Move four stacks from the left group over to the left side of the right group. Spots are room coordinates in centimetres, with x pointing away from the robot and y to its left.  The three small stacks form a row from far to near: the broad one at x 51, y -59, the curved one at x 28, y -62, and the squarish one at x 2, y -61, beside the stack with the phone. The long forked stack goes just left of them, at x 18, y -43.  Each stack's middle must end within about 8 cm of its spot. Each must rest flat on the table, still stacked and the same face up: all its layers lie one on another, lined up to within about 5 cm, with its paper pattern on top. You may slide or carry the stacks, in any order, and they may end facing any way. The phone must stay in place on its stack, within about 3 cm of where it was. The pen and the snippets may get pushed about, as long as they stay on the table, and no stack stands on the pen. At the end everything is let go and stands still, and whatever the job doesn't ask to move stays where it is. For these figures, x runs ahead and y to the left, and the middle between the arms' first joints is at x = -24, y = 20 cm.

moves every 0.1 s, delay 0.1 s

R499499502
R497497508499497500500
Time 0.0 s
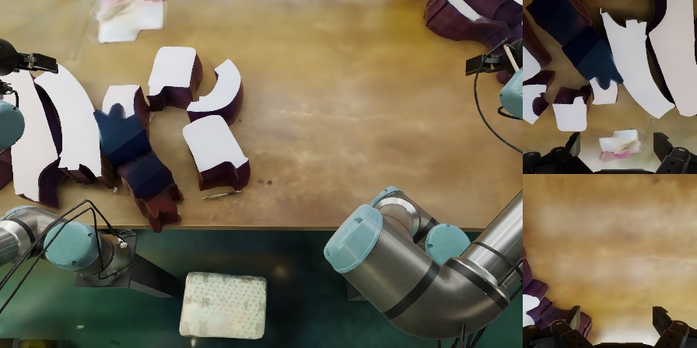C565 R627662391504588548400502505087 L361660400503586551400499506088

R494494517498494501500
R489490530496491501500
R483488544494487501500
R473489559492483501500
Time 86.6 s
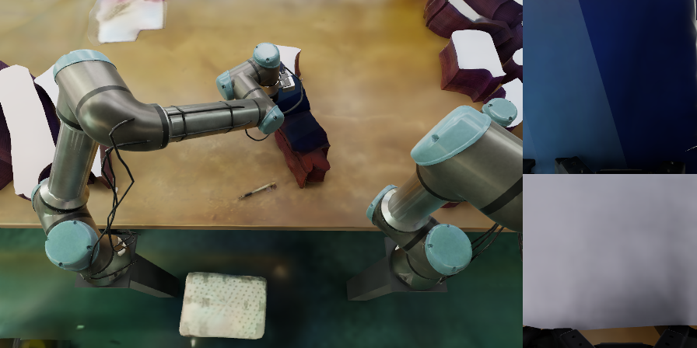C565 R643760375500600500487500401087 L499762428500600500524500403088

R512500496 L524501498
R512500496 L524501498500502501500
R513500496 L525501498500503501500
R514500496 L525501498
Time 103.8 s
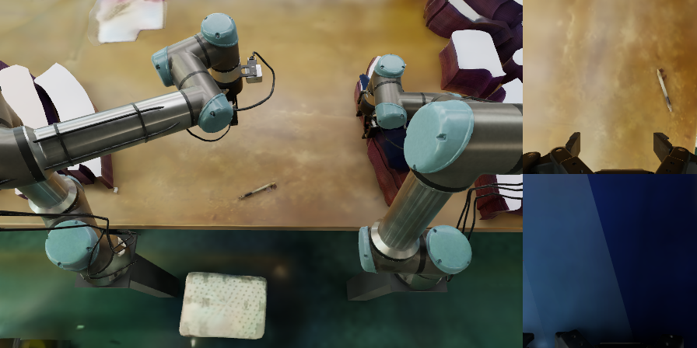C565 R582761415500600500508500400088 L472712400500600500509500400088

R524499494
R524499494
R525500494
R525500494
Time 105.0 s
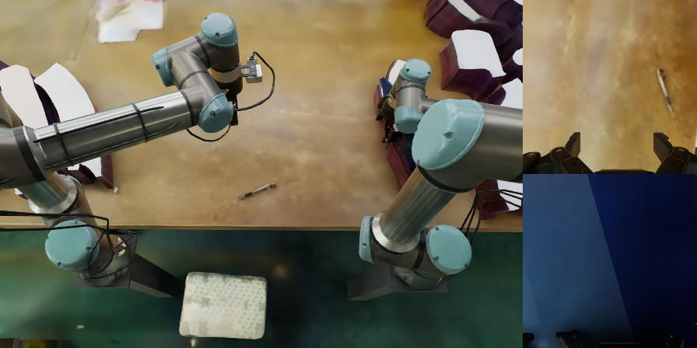C565 R598761410500600500507500400088 L472712400500600500509500400088

R523500495
R523499495
R523499494
R523499494500501500500
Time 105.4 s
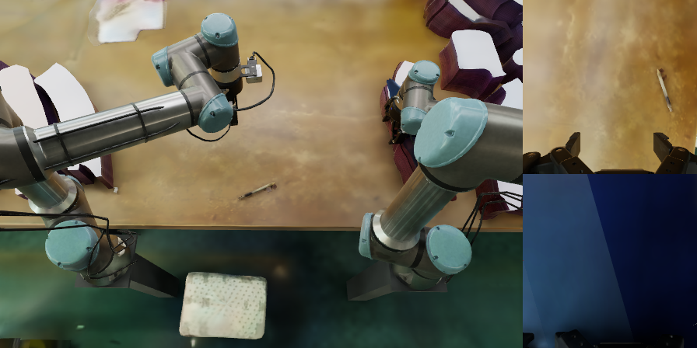C565 R604761409500600500507500400088 L472712400500600500509500400088

R524499494
R524500494
R525500494
R525500494
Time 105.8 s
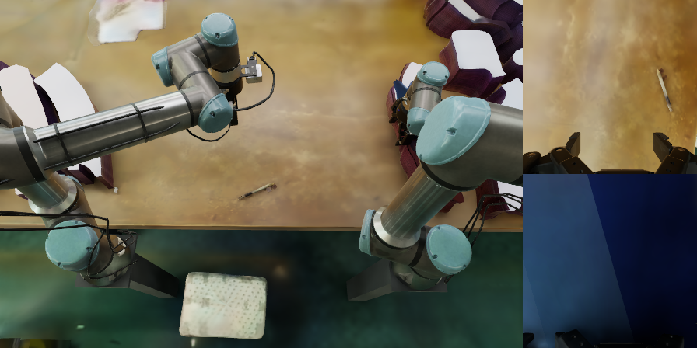C565 R610761407500600500506500400088 L472712400500600500509500400088

R523499494
R523499494
R523499494
R523500494500501500500
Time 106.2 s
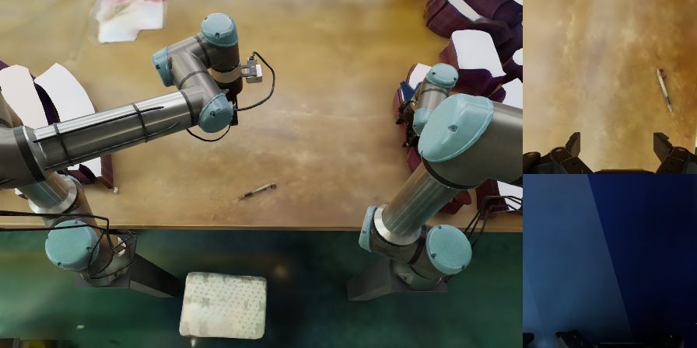C565 R615761405500600500506500400088 L472712400500600500509500400088

R521500495
R521500495
R521499495
R519499495
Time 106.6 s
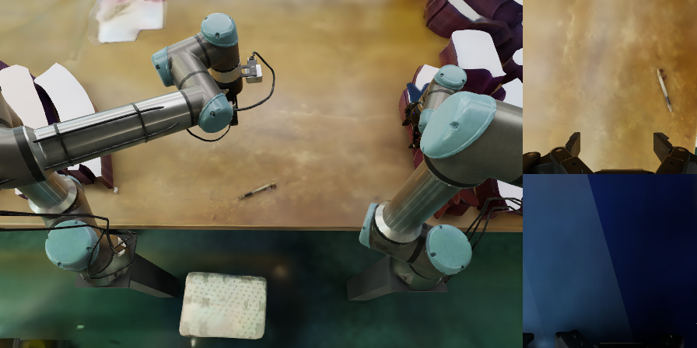C565 R620761404500600500505500400088 L472712400500600500509500400088

R516499496
R512500497
R508500498
R500499499
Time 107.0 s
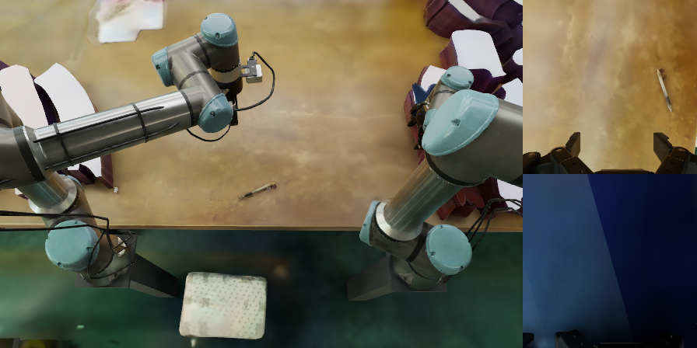C565 R624761403500600500505500400087 L472712400500600500509500400088

R494497499
R488485500
R484473500
R484452500
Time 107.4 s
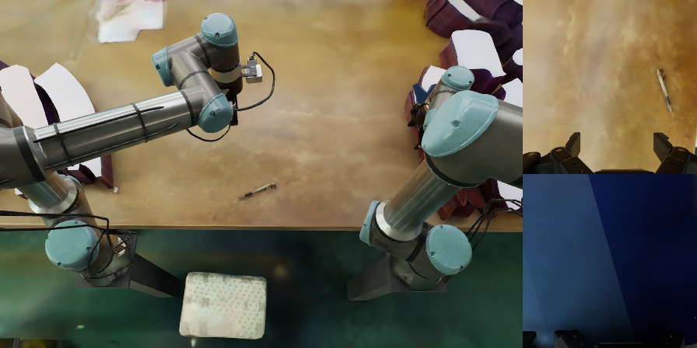C565 R623760403500600500505500400087 L472712400500600500509500400088

R486434501
R489424500
R491418500
R494416499
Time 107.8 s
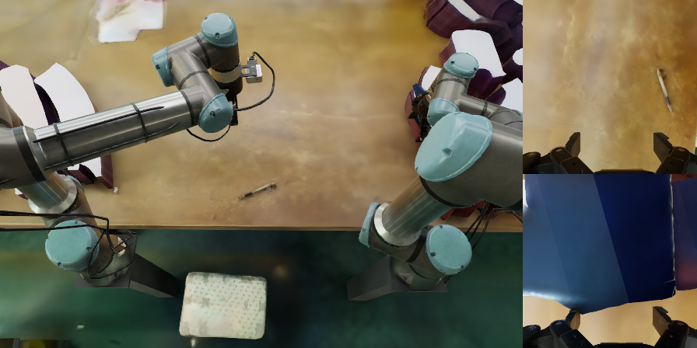C565 R620747403500600500505500400087 L472712400500600500509500400088

R496416499
R497436499
R498456499
R498475499
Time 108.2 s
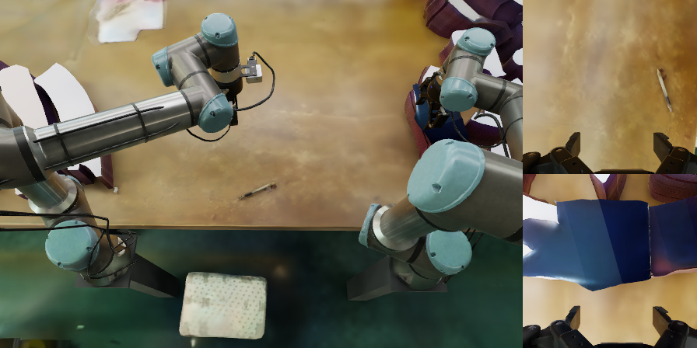C565 R619728404500600500505500400087 L472712400500600500509500400088

R499487499
R499493499
R500497499
hold
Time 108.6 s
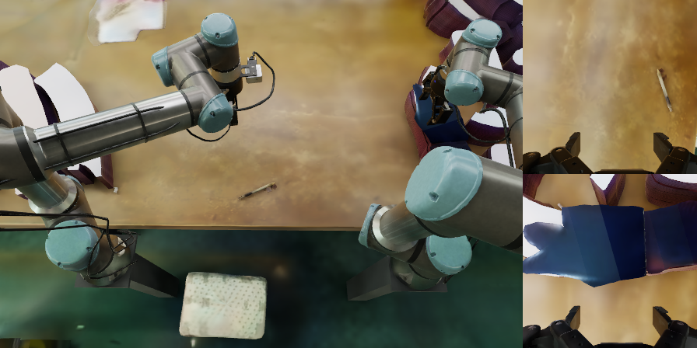C565 R619723403500600500505500400087 L472712400500600500509500400088

hold
R500502500
R500502500
R500502500
R500502500
hold
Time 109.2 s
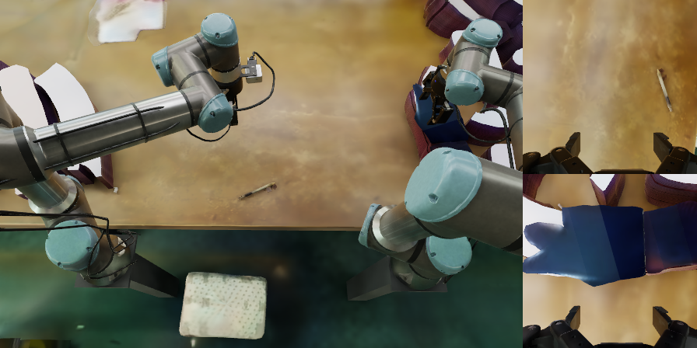C565 R619723403500600500505500400087 L472712400500600500509500400088

hold
hold
hold
hold
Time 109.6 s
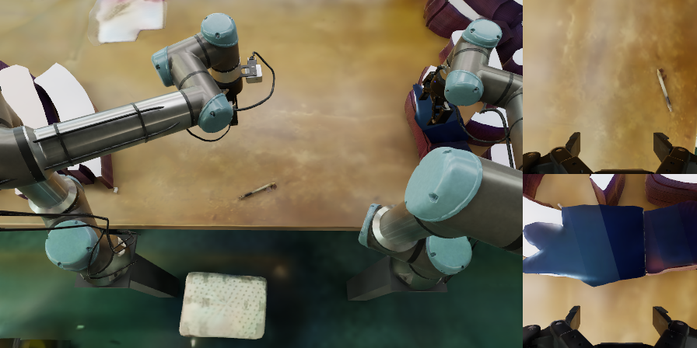C565 R619723403500600500505500400087 L472712400500600500509500400088

hold
hold
hold
hold
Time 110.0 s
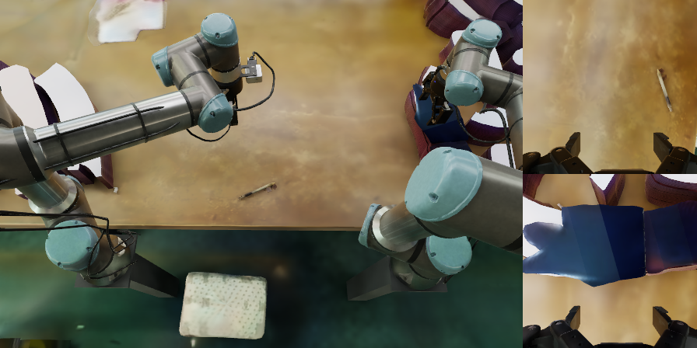C565 R619723403500600500505500400087 L472712400500600500509500400088

hold
hold
hold
hold
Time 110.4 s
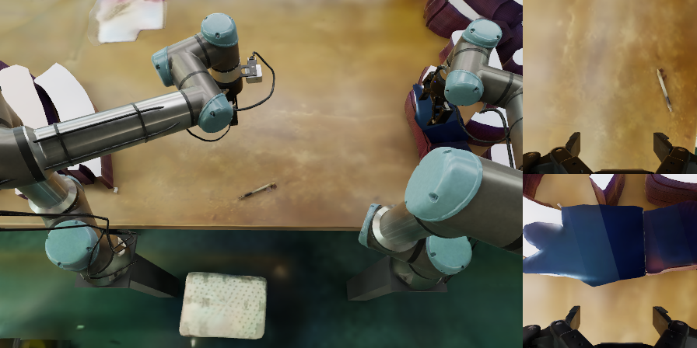C565 R619723403500600500505500400087 L472712400500600500509500400088

hold
hold
hold
hold
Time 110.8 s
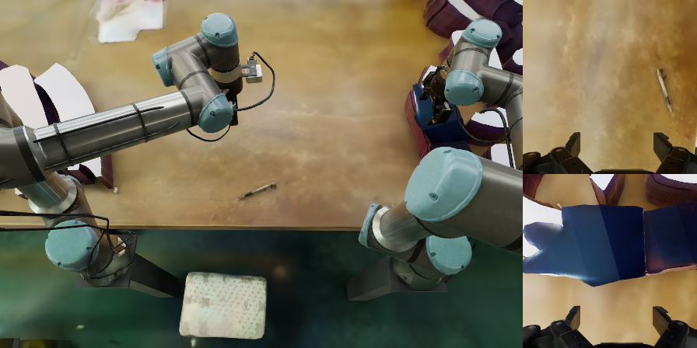C565 R619723403500600500505500400087 L472712400500600500509500400088

done
